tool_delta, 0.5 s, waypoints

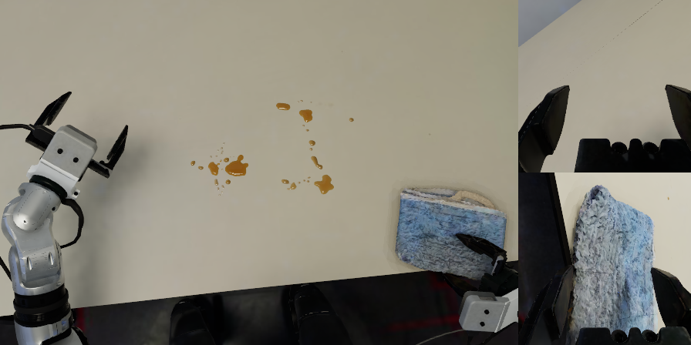R 302 865 119, -59 56 58, 14 -64 76, 67. L -227 726 298, 34 25 91, 82 39 -41, 83. Camera 905, 0 96 28, 100 0 0

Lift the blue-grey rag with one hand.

R496492504497500500451 L499500500500500500500
